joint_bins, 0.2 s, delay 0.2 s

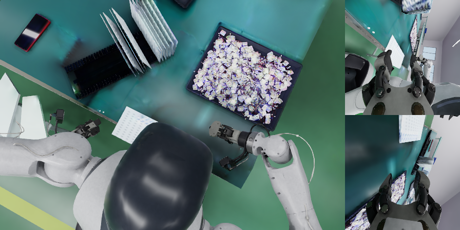R joints -30 -24 22 -111 -140 -16 -55, 320 -93 111, -10 80 -58, -7 58 81, 60. L joints 33 33 56 -133 -10 -48 32, 120 314 108, 86 -34 -39, 32 -24 92, 44. Camera 133 -14 1195, 15 8 -99, 50 -87 0

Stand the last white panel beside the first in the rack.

128 128 128 128 128 128 128 127 51 172 201 158 156 131 128 94
